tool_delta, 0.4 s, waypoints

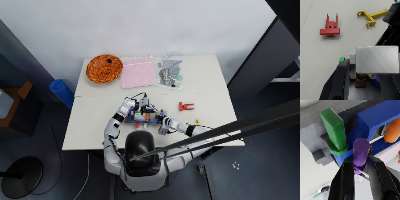R 55 964 403, -38 76 53, -87 -49 7, 13. L 10 895 435, 92 40 -4, -4 0 -100, 27. Camera 1046, -1 87 49, 100 2 0

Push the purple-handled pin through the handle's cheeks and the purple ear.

R498501499500499500512 L497500497500506500513
